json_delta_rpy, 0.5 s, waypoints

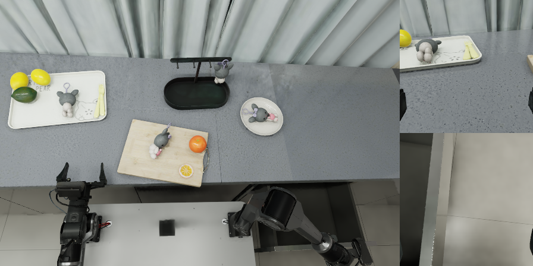R -145 -590 27, -4 -46 -89, -99 -11 10, 103. L 182 289 71, 99 4 -11, 3 -100 -7, 106. Camera -122 -1 984, 43 -12 -89, -4 -99 12

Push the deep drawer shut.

{"right": {"position": {"x": -49.4, "y": 9.2, "z": -124.5}, "rotation": {"roll": 19.3, "pitch": -22.6, "yaw": -7.1}, "grip": 0.98}}
